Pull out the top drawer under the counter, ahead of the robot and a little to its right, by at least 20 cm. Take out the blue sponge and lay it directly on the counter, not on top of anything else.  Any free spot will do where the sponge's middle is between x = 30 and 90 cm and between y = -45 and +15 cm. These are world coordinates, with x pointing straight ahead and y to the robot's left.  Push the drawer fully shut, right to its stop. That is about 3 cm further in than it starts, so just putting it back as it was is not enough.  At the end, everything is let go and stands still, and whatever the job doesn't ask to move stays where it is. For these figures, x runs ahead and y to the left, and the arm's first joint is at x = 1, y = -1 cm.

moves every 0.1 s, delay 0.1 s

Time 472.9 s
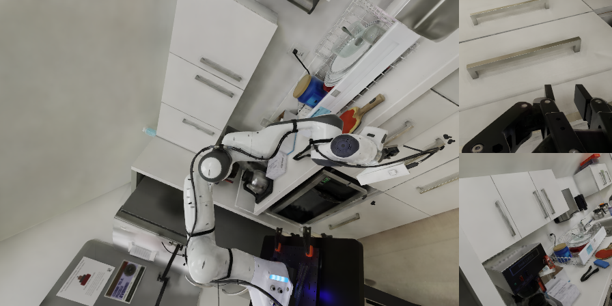C509 R504670419508586551420476555038e430522408

R482480488502499501540
R487488498502499501540
R490494503501498501531
R493497503501498501521
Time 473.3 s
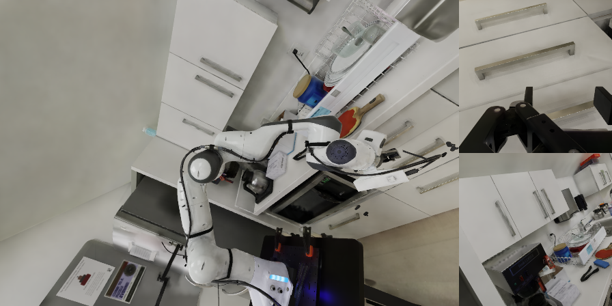C509 R502665415509585551420475555072e429517406

R494498503501498501511
R495498503
R496498502
R497498501
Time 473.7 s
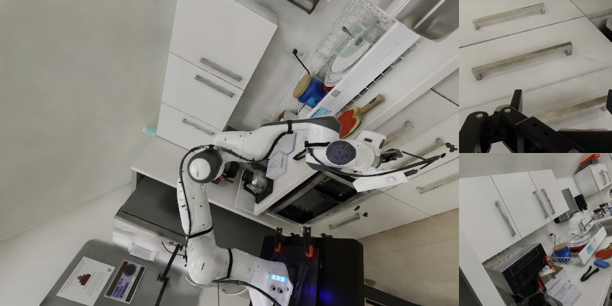C509 R501665416508585552420474554088e428516406

R498498501
hold
hold
hold
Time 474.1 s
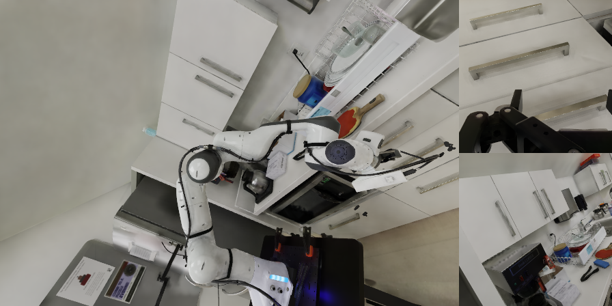C509 R500665416507585552419474553088e428516405

hold
hold
hold
hold
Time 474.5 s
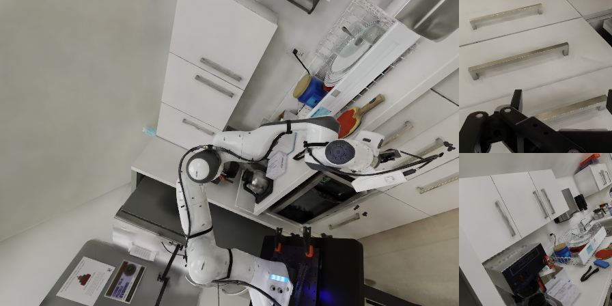C509 R500665416507585552419474553088e428516405

hold
hold
hold
hold
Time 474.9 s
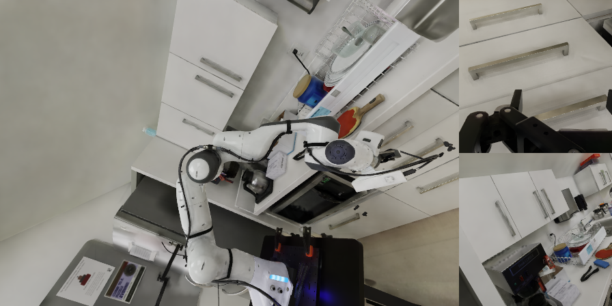C509 R500665416507585552419474553088e428516405

hold
hold
hold
hold
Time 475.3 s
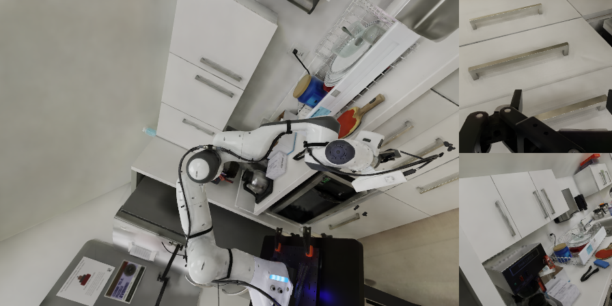C509 R500665416507585552419474553088e428516405

done
